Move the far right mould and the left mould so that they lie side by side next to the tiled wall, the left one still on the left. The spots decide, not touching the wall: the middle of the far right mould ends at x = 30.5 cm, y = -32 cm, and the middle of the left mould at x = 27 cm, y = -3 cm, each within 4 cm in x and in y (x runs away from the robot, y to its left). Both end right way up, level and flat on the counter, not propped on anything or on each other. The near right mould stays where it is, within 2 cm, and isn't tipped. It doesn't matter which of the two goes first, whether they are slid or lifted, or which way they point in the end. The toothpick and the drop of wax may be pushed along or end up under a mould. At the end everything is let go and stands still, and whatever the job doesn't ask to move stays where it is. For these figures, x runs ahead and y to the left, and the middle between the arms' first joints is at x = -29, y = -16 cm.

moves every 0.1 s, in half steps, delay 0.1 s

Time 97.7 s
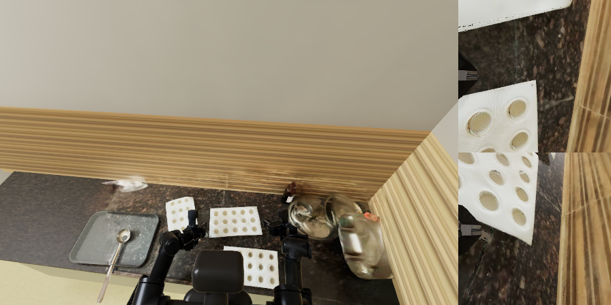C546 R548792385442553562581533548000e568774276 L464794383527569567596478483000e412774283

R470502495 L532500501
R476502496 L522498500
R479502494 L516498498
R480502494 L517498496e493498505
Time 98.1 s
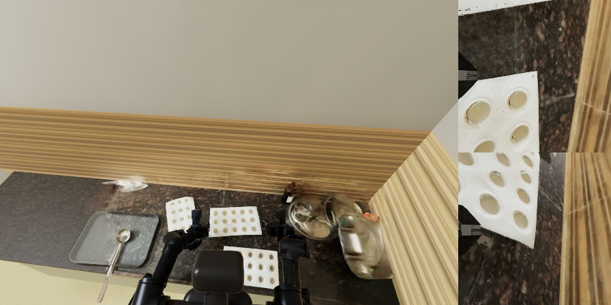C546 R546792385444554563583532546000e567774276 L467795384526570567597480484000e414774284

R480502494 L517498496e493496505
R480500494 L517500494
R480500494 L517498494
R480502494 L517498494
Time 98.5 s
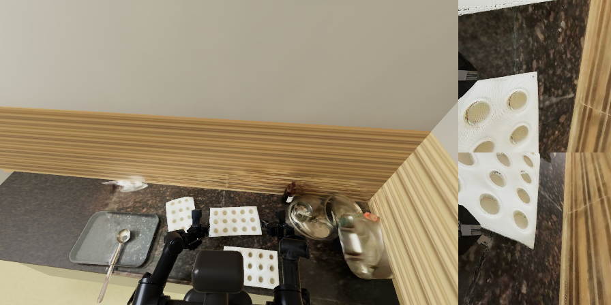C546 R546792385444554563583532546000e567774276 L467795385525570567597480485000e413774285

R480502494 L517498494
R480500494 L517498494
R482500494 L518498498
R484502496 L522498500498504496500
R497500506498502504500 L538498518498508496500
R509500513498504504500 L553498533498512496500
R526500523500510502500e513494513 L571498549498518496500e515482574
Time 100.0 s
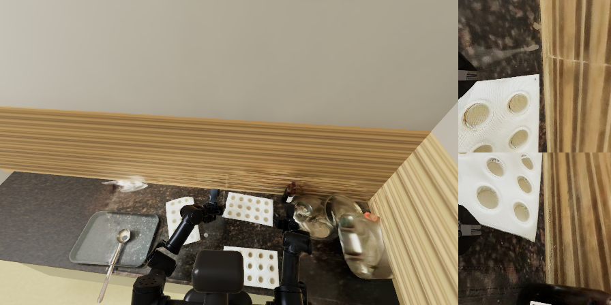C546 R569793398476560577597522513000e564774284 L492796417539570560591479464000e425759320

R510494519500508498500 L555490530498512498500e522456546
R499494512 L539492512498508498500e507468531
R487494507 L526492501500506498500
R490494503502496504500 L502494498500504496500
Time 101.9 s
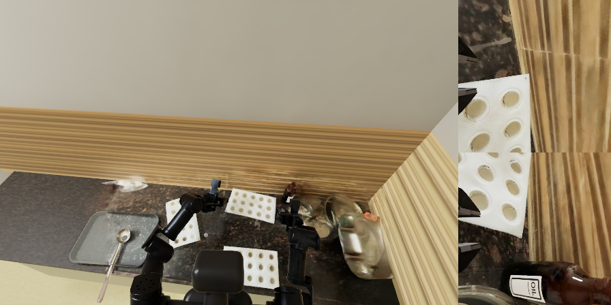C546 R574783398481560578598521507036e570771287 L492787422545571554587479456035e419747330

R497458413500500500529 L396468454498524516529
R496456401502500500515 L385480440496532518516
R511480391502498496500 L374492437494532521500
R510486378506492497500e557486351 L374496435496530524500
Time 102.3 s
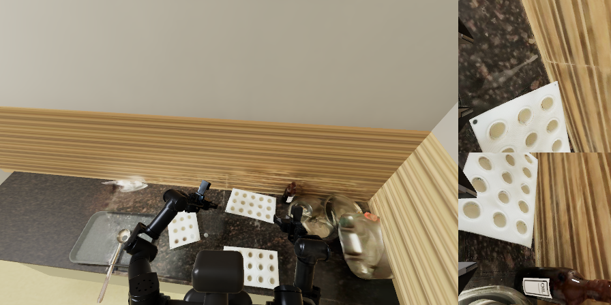C546 R572775383479558579597522510070e574771276 L471782410547578542578486439069e402740327

R508504398513486495500e569462328 L374498435496532524500
R512520421513480493500 L376500433496532522500
R502524444509480495500 L374500433496532522500
R501522468506484497500 L374502429494532523500
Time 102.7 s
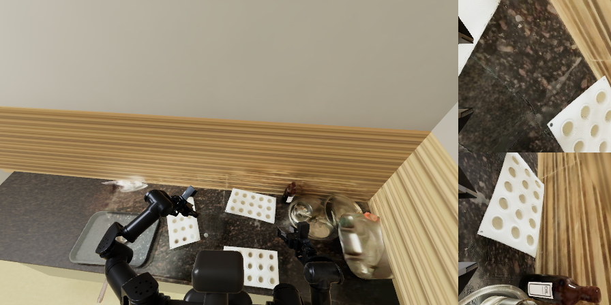C546 R572772366470548582595518524070e585765249 L446781397543586528563494422070e382727319

R499514486504490498500 L374504429494532523500
R501512492 L378506430496532522500
R498506496 L380520430494530521500
R498502498 L386530430492530519500
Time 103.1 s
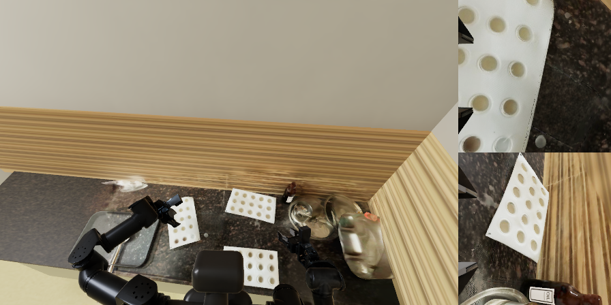C546 R573774363467546582594516529070e587761241 L421782383533593515543500410070e368715305

L417536448495522514500
L441538462495514510500
L472528477495508506500
L487518489
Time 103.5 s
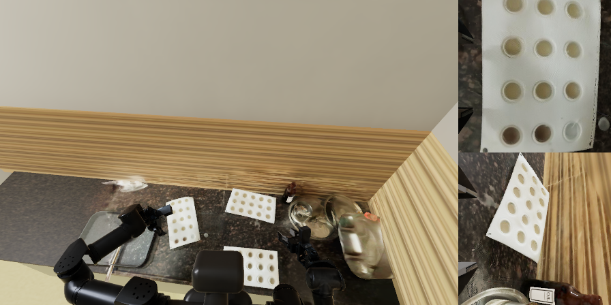C546 R573774363466546582594516529070e587761241 L405788374526596508529500404070e363711295

L498508498
L498504498
hold
hold
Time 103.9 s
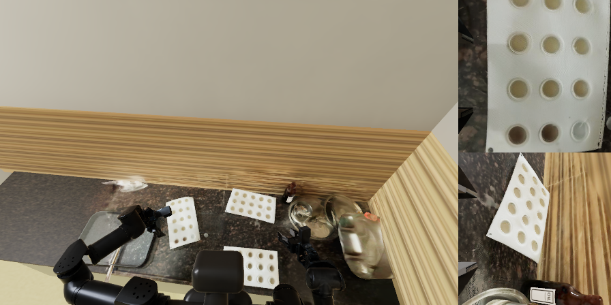C546 R573774363466547582594516529070e587761241 L405790373526596507529500404070e363711294

L498506500
L498512500
L498530500
L500546498
L502548496
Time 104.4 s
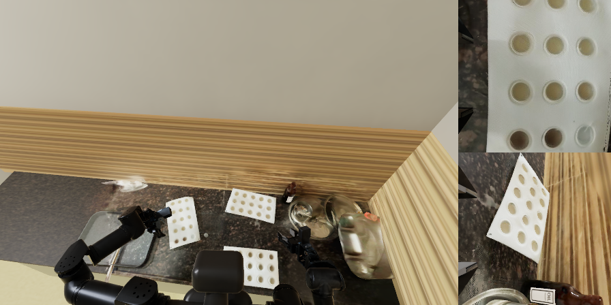C546 R573774363466547582594516530070e587761241 L404793373526596508529500404070e363712295

L504544496
L510526501
L514512501
L516504506
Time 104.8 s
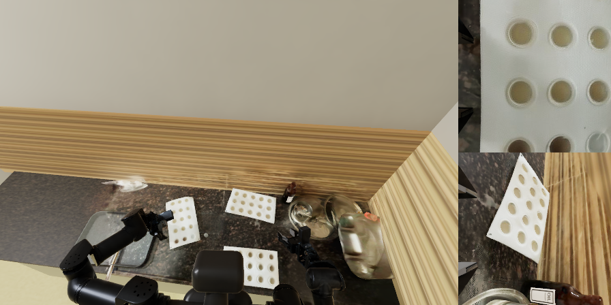C546 R573774363466547582594516530070e587761241 L405800373526596507529500404070e364715297

L515502508
L526500517500504500500
L538498526500506502500
L555498534500510502500
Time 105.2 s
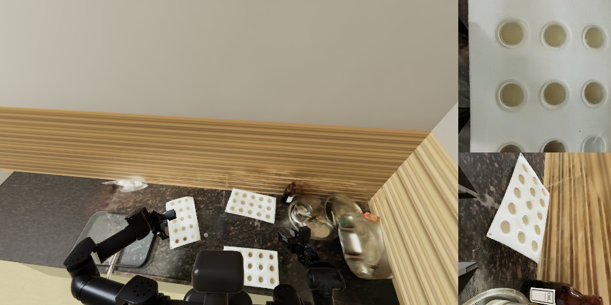C546 R573774363466547582594516530070e587761241 L408801375525597507528499404070e366717300

L567498537500510502500
L570496539500510500500
L571496537500508500500
L567496537502506500500e540530544
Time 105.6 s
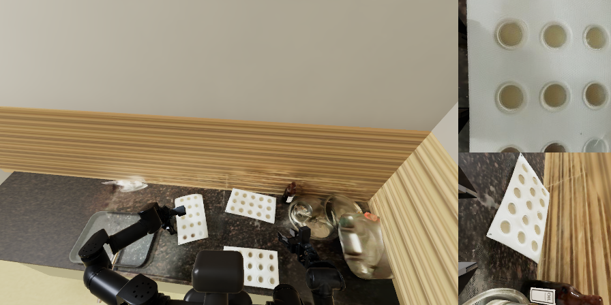C546 R573774363466547582594516530070e587761241 L420801382523597505522499403070e372721310

L571496535500506500500e542532542
L573498529
L571500529
L560496526
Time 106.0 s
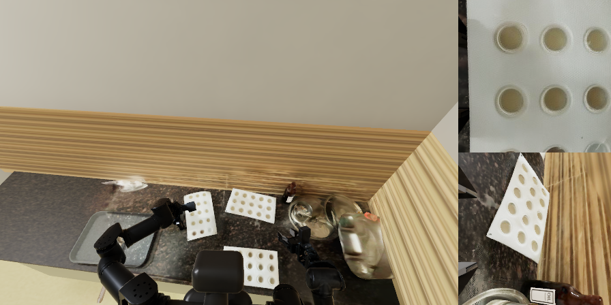C546 R573774363466547582594516530070e587761241 L433801389522597504520499402070e381726318

L550496521
L533496513
L521496508
L510498503
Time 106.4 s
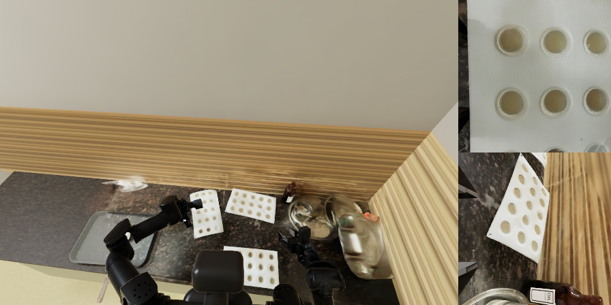C546 R573774363466547582594516530070e587761241 L440801392523597504520499402070e386728324

L506498501
L506498501
L506498501
L506498501
L506498501
L506498501
L504498500
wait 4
L494498499
L488498497
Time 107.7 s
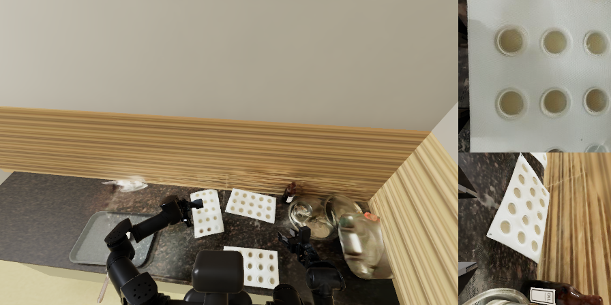C546 R573774363466547582594516530070e587761241 L441801392523597504520499402070e386727324

L473484493
L463472490502500500500
L470436475508498499500
L486410456512498499500
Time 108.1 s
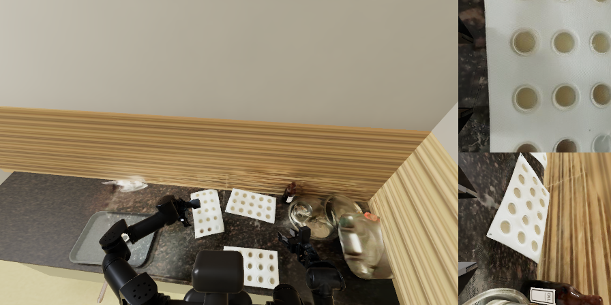C546 R573774363466547582594516530070e587761241 L437796390524597505519500402070e382725321

L491402447518500500500
L492408437518500500500
L491442453512498501500
L495472473508500501500e484498476
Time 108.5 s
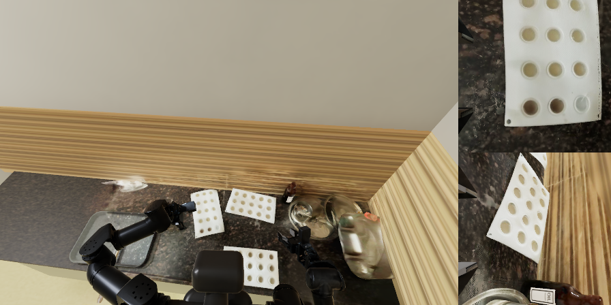C546 R573774363466547582594516530070e587761241 L436778379524596516519511402070e373719312

L495494485
L493502493
L492504499
L494502499
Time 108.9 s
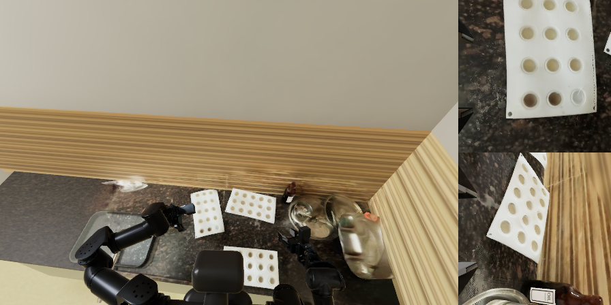C546 R573774363466547582594516530070e587761241 L436775377524595518518514403070e371718309

L494502499
L494502499
L494502499
L494502499
L494502499
L496502500
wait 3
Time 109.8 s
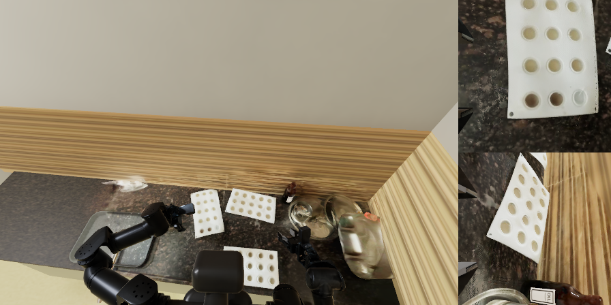C546 R573774363466547582594516530070e587761241 L436775377524595518519513403070e371718309

hold
hold
hold
hold
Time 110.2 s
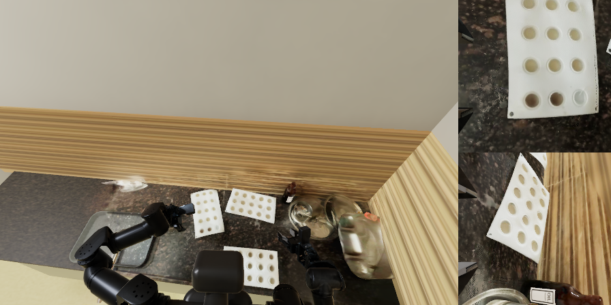C546 R573774363466547582594516530070e587761241 L436775377524595518519513403070e371718309

hold
hold
hold
hold
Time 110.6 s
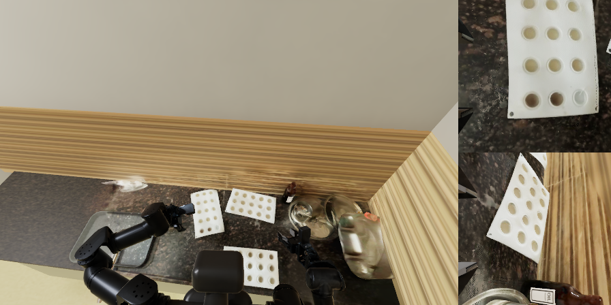C546 R573774363466547582594516530070e587761241 L436775377524595518519513403070e371718309

hold
hold
hold
hold
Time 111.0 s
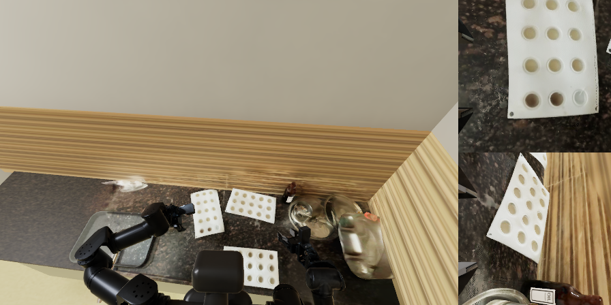C546 R573774363466547582594516530070e587761241 L436775377524595518519513403070e371718309

done
